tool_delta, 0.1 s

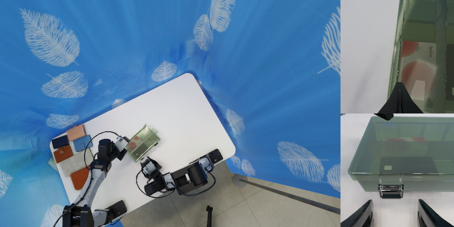R -158 1172 -18, -62 44 65, 72 -2 70, 50. L -272 1132 79, 36 80 48, 78 2 -62, 0. Camera 1192, -1 97 23, 100 1 0

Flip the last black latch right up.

R504496508500500500499 L480507507498494498500
